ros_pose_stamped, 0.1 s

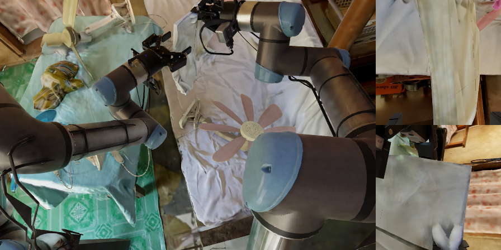R 756 -27 409, 43 80 -41, 22 34 91, 19. L 702 23 341, 79 -59 -17, 60 80 0, 88. Camera 133 -114 1030, 37 10 -92, 12 -99 -6
right_pose: {position: {x: 0.7559, y: -0.0267, z: 0.4086}, orientation: {x: 0.218, y: 0.810, z: 0.530, w: 0.126}}
right_gripper: {position: 0.0191}
left_pose: {position: {x: 0.7020, y: 0.0232, z: 0.3409}, orientation: {x: 0.244, y: 0.726, z: -0.204, w: 0.610}}
left_gripper: {position: 0.0876}

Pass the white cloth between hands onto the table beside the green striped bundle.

right_pose: {position: {x: 0.7558, y: -0.0266, z: 0.4087}, orientation: {x: 0.217, y: 0.810, z: 0.530, w: 0.126}}
right_gripper: {position: 0.0000}
left_pose: {position: {x: 0.7114, y: 0.0157, z: 0.3390}, orientation: {x: 0.244, y: 0.725, z: -0.204, w: 0.611}}
left_gripper: {position: 0.0472}
